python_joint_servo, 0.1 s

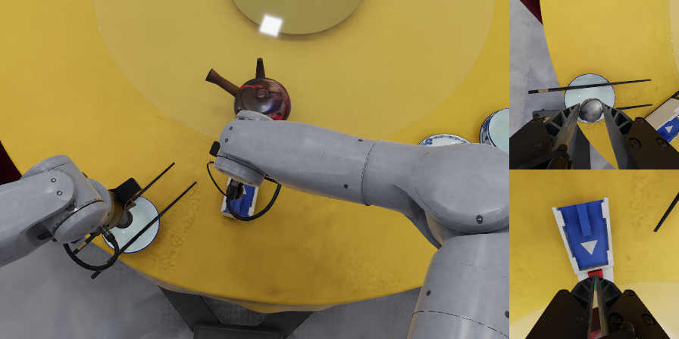R joints -9 -70 -25 -87 -17 6 55, 422 -9 64, 22 6 -97, 31 94 13, 0. L joints 49 -21 -21 -126 -148 -12 76, 293 213 106, 12 2 -99, 70 -71 7, 34. Camera 130 -48 940, 31 3 -95, 8 -100 0
right.servo_j([-0.159, -1.228, -0.431, -1.519, -0.297, 0.096, 0.966])
right.gripper.move(0.000)
left.servo_j([0.849, -0.362, -0.366, -2.197, -2.589, -0.207, 1.327])
left.gripper.move(0.034)

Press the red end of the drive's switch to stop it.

right.servo_j([-0.169, -1.233, -0.435, -1.509, -0.302, 0.097, 0.958])
left.gripper.move(0.022)
